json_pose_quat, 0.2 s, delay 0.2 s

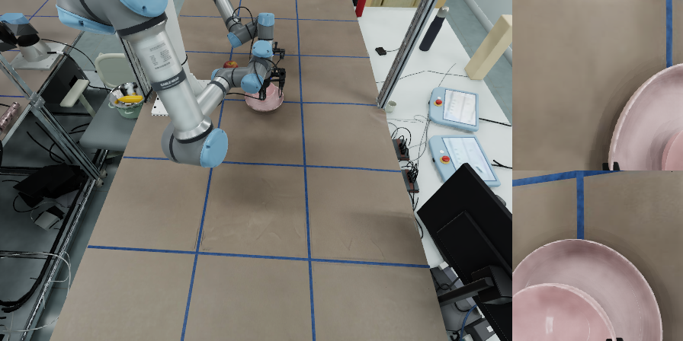R 402 -64 72, 1 23 -97, -1 -97 -23, 5. L 405 88 29, 0 -38 -92, -2 -92 38, 5. Camera 426 -1123 1004, -3 56 -83, 100 5 0
{"right": {"position": [0.402, -0.064, 0.072], "rotation": [0.115, -0.993, 0.005, -0.002], "gripper": 0.005}, "left": {"position": [0.405, 0.088, 0.029], "rotation": [0.195, 0.981, -0.008, 0.000], "gripper": 0.005}}

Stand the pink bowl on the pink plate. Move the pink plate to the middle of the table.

{"right": {"position": [0.401, -0.064, 0.064], "rotation": [0.114, -0.993, 0.005, -0.002], "gripper": 0.000}, "left": {"gripper": 0.000}}
